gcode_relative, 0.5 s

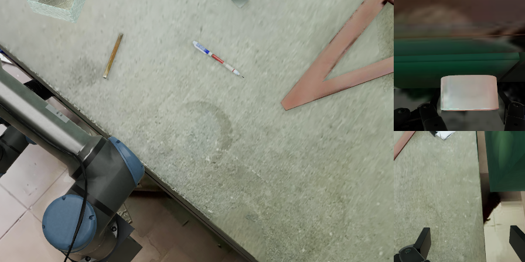R 371 -320 410, 47 -2 -88, -1 -100 2, 88. L 311 710 -237, 82 0 -58, 1 100 1, 61. Camera 85 -34 1262, 22 19 -96, 64 -77 0

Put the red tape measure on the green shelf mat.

T2 G91 G1 X0.9 Y-0.1 Z0.4 A0.0 B0.0 C0.0 S27.1
